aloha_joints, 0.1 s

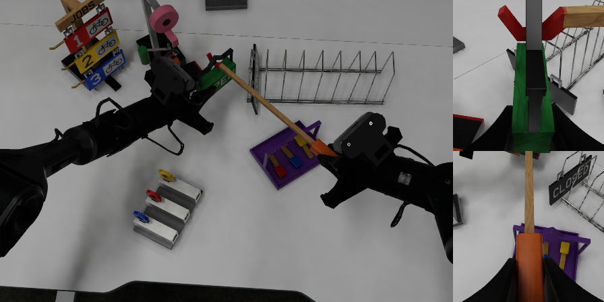R joints -4 79 -46 56 43 -88, 328 -199 216, 49 55 -68, 75 -67 0, 20. L joints -23 122 -69 38 -29 -27, 488 22 138, 68 -61 -41, -66 -75 0, 24. Camera 4 -54 954, 40 3 -92, 7 -100 0
[-0.403, 2.127, -1.204, 0.665, -0.504, -0.473, 0.24, -0.065, 1.384, -0.802, 0.978, 0.751, -1.544, 0.20]

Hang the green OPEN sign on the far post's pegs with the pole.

[-0.403, 2.127, -1.204, 0.665, -0.504, -0.473, 0.00, -0.067, 1.381, -0.805, 0.977, 0.753, -1.543, 0.00]
